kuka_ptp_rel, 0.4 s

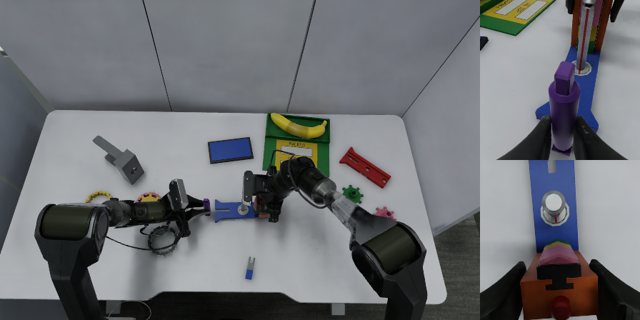R joints 31 120 -83 15 51 -69, 347 -42 70, 2 26 -96, 100 1 2, 46. L joints 0 119 -43 81 -56 -20, 333 118 49, 27 -82 -50, -95 -32 0, 18. Camera 17 27 952, 46 0 -89, 3 -100 2

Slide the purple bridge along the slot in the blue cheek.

R: PTP_REL {A1 -0.21, A2 -0.05, A3 0.17, A4 0.49, A5 -0.22, A6 -0.54}
R: GRIP(0.1)
L: PTP_REL {A1 -2.10, A2 -0.28, A3 1.19, A4 -4.62, A5 1.51, A6 1.28}
L: GRIP(0.0)
